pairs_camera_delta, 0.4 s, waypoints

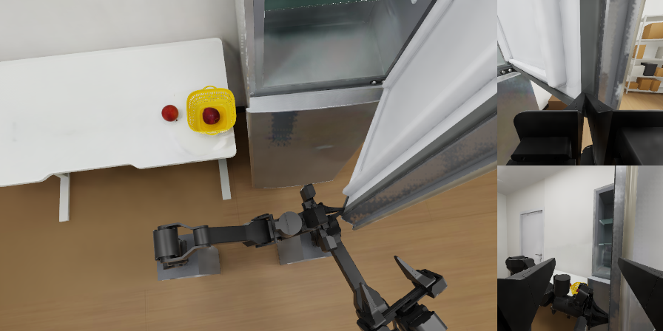R 265 218 631, -55 -83 -1, 82 -55 13, 86. L 261 126 888, 95 -27 14, 30 91 -30, 0. Camera 1224, 0 -32 -95

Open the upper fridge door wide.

R: position x=+0 y=+0 z=+0 rotation rx=+0.1 ry=+0.0 rz=+0.0 | L: position x=+24 y=+12 z=-4 rotation rx=+0.0 ry=+0.5 rz=+1.3
